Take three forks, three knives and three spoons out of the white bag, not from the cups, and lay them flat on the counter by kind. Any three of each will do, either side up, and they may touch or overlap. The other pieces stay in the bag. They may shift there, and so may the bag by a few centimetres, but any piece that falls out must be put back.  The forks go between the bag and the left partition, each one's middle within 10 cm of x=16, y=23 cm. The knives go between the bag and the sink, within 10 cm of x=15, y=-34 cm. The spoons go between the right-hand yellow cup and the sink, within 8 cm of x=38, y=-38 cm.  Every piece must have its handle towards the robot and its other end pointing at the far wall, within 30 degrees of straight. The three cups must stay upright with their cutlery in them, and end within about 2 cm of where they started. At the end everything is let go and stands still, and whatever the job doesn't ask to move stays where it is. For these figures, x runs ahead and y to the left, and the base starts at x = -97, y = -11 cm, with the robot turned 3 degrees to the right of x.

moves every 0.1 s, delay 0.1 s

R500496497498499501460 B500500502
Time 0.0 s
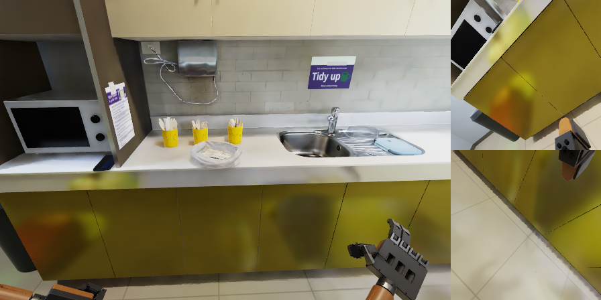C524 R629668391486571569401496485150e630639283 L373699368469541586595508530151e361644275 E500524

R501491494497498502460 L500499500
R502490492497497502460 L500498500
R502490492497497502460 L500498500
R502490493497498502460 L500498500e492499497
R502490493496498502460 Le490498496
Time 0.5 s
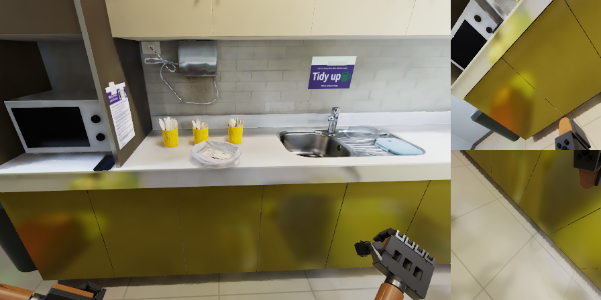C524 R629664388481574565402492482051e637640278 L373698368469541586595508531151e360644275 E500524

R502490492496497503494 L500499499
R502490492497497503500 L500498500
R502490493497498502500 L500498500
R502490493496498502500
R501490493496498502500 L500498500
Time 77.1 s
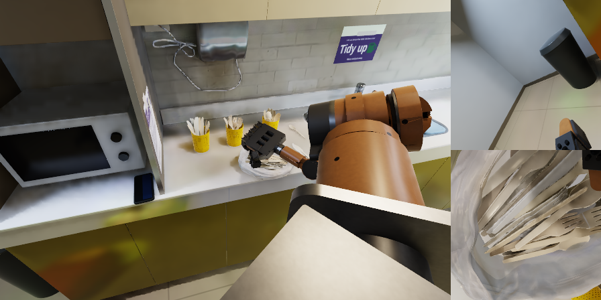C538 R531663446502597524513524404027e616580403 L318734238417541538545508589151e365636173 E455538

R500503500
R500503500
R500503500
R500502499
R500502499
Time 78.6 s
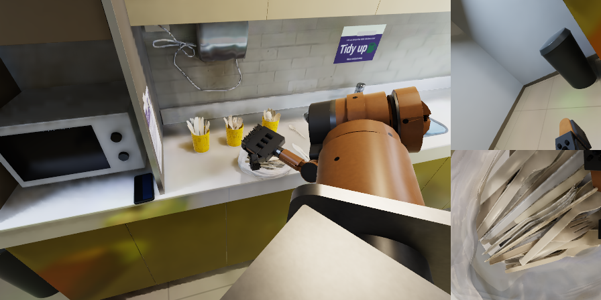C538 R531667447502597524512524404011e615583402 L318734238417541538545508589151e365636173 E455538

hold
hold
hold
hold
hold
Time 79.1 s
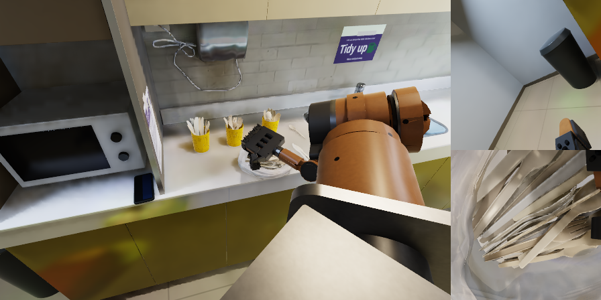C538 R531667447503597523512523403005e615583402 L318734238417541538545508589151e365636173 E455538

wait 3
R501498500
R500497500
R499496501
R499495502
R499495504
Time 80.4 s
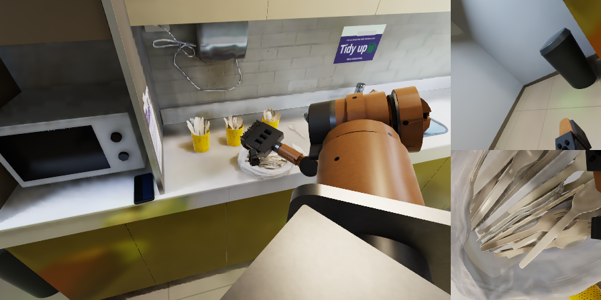C538 R530663450503597523512523403005e615579403 L318734238417541538545508589151e365636173 E455538

R499490503
R499490503
R499494501
hold
hold
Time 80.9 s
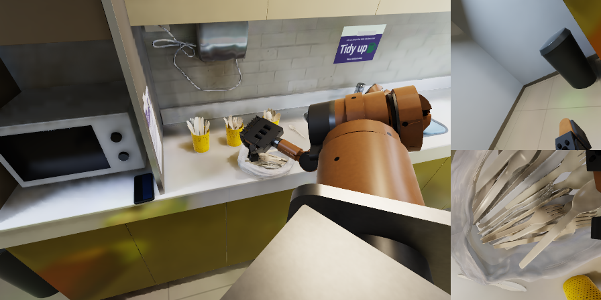C538 R530659452503597523512523403005e615574405 L318734238417541538545508589151e365636173 E455538

hold
R500490500e500491502
R497467497e500472506
R493452492e497458509
R493462491e495466508
R496485495e497486503
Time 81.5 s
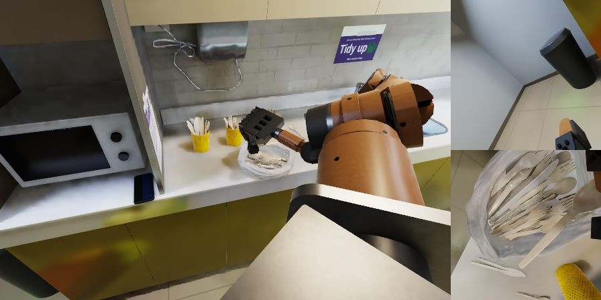C538 R528645450503597523512523403005e615565407 L318734238417541538545508589151e365636173 E455538

R499498499
hold
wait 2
R499498502e501501500
R496492508501503502500e503505498
R494484517503506504500e505511496
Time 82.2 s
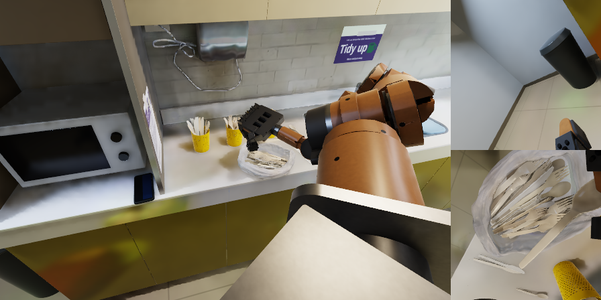C538 R527642450503597524511523403005e615562407 L318734238417541538545508589151e365636173 E455538

R493477524504509506500e508516494
R496471531504512507500e510522491
R500466537503514508500e512526488
R509464541502517509500e512530486
R520464543501519510500e511535484
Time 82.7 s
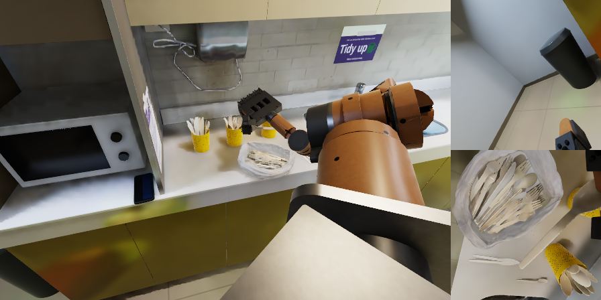C538 R526628466498595530488530405005e619573403 L318734238417541538545508589151e365636173 E455538

R531467543499520510500e509538481
R543473541497522509500e507540478
R553481536495522509500e504542476
R561492529493521510500e502543473
R569504522491520510500e499542471
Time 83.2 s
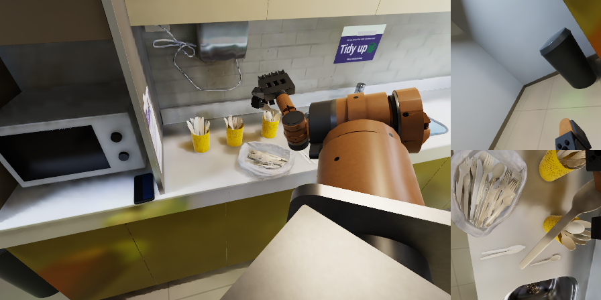C538 R548614487495596527448521417005e623593391 L318734238417541538545508589151e365636173 E455538

R571515514490519509500e496541470
R570525505489518509500e492539470
R566533497488516508500e490535470
R560538490488513508500e488532471
R552539485489511507500e488527473
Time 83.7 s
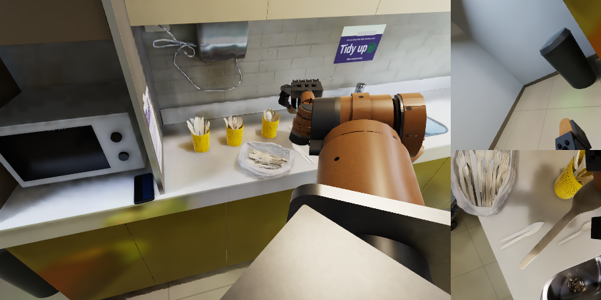C538 R585626491488599510423497437005e620613376 L318734238417541538545508589151e365636173 E455538

R543538483490510506500e488522477
R533533484492508505500e489517482
R523524487494505504500e492512486
R513514492496502502500e495507492
R504505497e498503497
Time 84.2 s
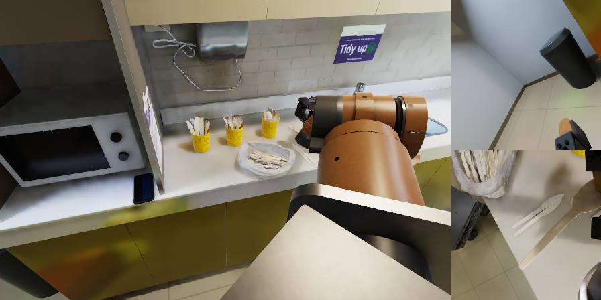C538 R604642483480598497416481449005e615623366 L318734238417541538545508589151e365636173 E455538

hold
hold
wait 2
R500500502e498501501
R501501507501501500500e496501505
R501502515502502499500e493501510
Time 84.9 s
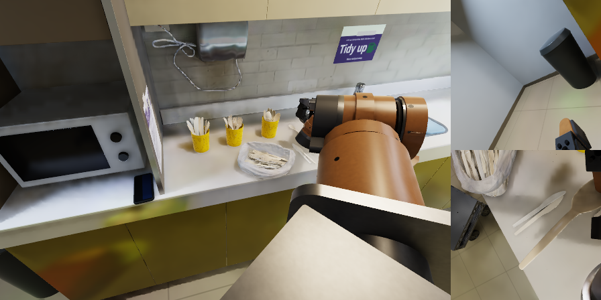C538 R604643484480598496416481450005e614624366 L318734238417541538545508589151e365636173 E455538

R502502522502503498500e490501516
R502501529503503499500e487501521
R502502533503503499500e484500524
R504502536503504498500e482499527
R504502538502504498500e481496529
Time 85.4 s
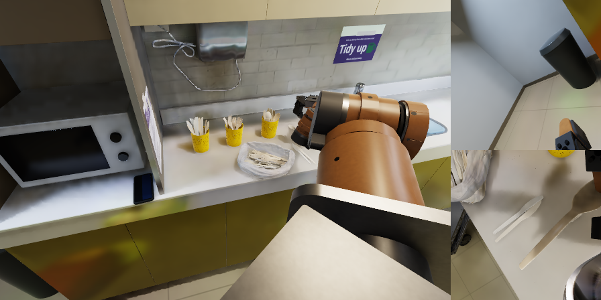C538 R605644498482598502412485454005e607624376 L318734238417541538545508589151e365636173 E455538

R504503538502504499500e480494531
R504503538502504499500e479492530
R505505536500503500500e479489531
R504506533499503501500e481487530
R504508529499503501500e482485528
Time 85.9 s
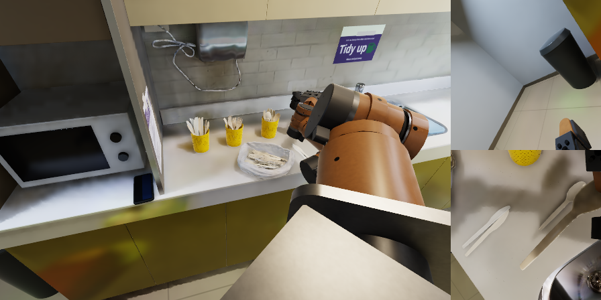C538 R608647518484599505409487460005e597620391 L318734238417541538545508589151e365636173 E455538

R502510526498502501500e484484526
R501512521497502502500e485483524
R499513517496502503500e487483521
R497515513496501504500e490483519
R496514510497500504500e493485515
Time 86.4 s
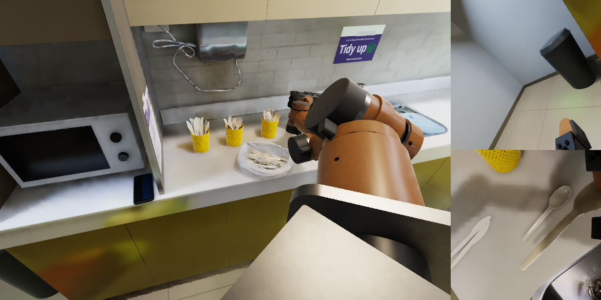C538 R608654529480598501409482464005e589612404 L318734238417541538545508589151e365636173 E455538

R496513507497500503500e494487512
R495511504497500503500e495489510
R496508502497500502500e497491507
R498504501e498495504
Re499498501
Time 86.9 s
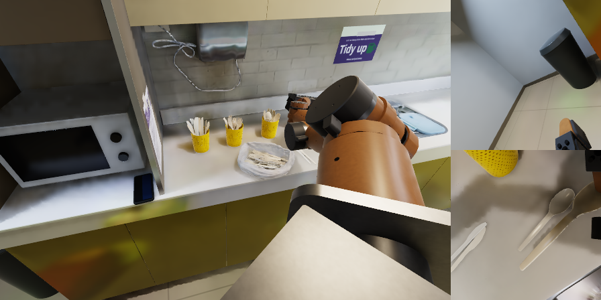C538 R606660532475597496410475465005e587606409 L318734238417541538545508589151e365636173 E455538

hold
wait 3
R500504500
R500508500500500501500
R500509500
R500509500
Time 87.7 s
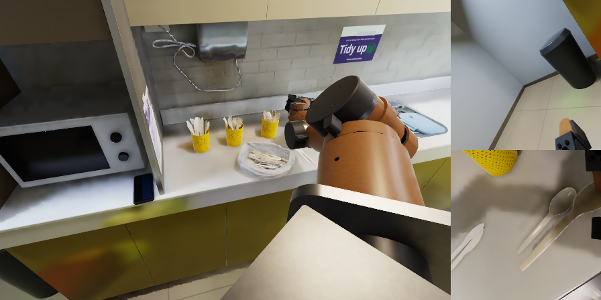C538 R606662532474597496410474465005e587605410 L318734238417541538545508589151e365636173 E455538

R500509500
R501508500
R501507500
R500506499
R500504499
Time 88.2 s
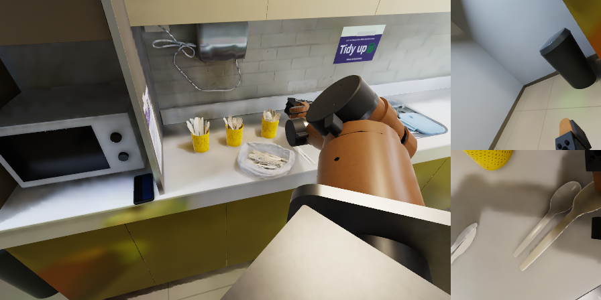C538 R606667532474597496410474465005e587602411 L318734238417541538545508589151e365636173 E455538

R500503500
R501500500500499500532
R501497500500499500532
R500497500500500501511
R499497500
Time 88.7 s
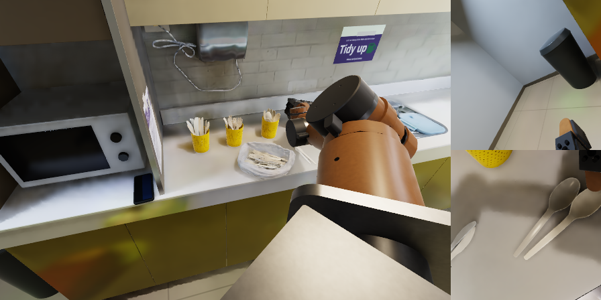C538 R606667532474596495410474464038e588602411 L318734238417541538545508589151e365636173 E455538

R500496500
R500495500
R500491500
R499489500
R499489501
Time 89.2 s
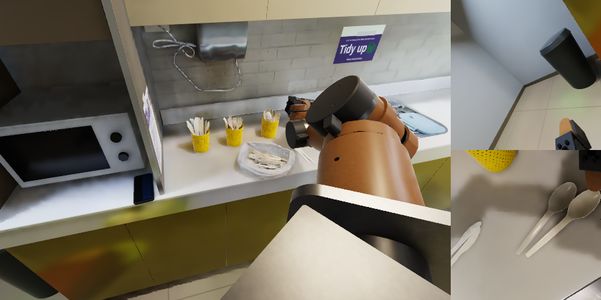C538 R606664532474596495410474464037e587604410 L318734238417541538545508589151e365636173 E455538

R499488501
R499488500
R499488500
R500493500
hold
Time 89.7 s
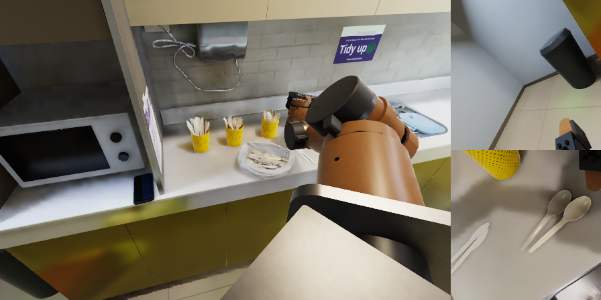C538 R606658532474596495410474464037e586606409 L318734238417541538545508589151e365636173 E455538

hold
hold
R501499500e500500500
R504497499501501499500e502502498
R507494497502501498500e505506494
R510491494502500497500e508509491
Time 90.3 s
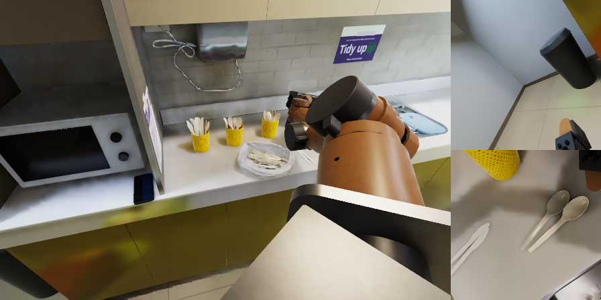C538 R607657532474597497410475465037e587607408 L318734238417541538545508589151e365636173 E455538

R512488492503501497500e510511488
R512487489504501497500e513512485
R511487486503500498500e516513482
R510488482503499498500e519513479
R508488479503499498500e522513476
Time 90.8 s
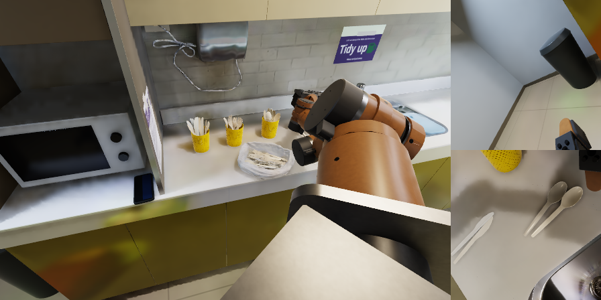C538 R612650526478598503409481464037e594613400 L318734238417541538545508589151e365636173 E455538

R507490474502498498500e524511474
R504491471501497499500e526509472
R503494467500496500500e527506471
R502495465499496500500e527504470
R501496464498496501500e527501471
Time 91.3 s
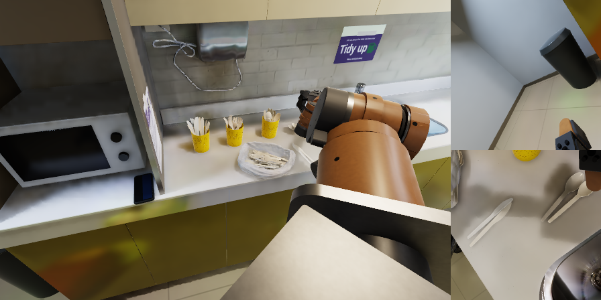C538 R615645511479598504410483459037e607618386 L318734238417541538545508589151e365636173 E455538

R499497464497496501500e526498472
R499498464496496501500e524496473
R499497467497496501500e521495475
R499497470497497501500e518494478
R499498475497497501500e515494482
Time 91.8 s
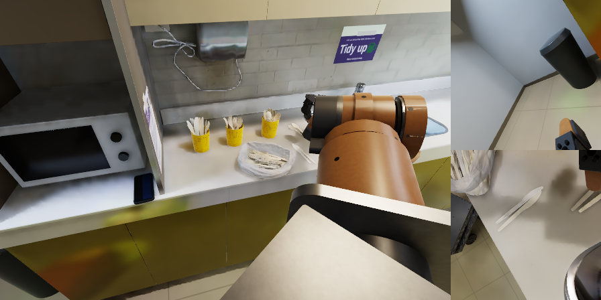C538 R614643493477597497414478454037e619617372 L318734238417541538545508589151e365636173 E455538

R499498482498498501500e511495487
R500499489e506497492
R501499496e502499497
hold
hold
